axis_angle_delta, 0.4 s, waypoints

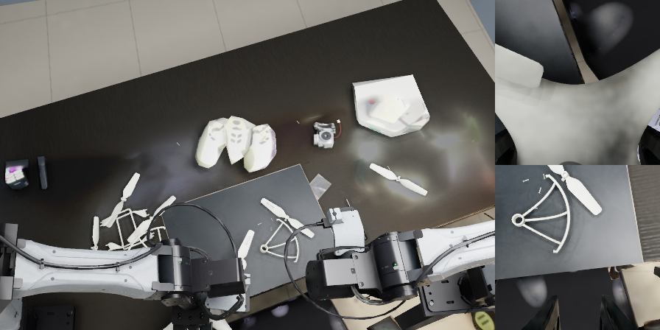R 56 -147 122, 39 22 -90, 14 -97 -18, 28. L 12 96 59, -1 -8 -100, -100 7 0, 81. Camera -162 13 1010, 43 -3 -90, -8 -100 -1

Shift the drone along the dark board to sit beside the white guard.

right position: 0.0 0.0 0.0; rotation: 0.91 0.35 0.23 0.1; gripper: 2.8
left position: 5.2 -0.5 2.7; rotation: -0.22 -0.04 -0.97 2.0; gripper: 7.0
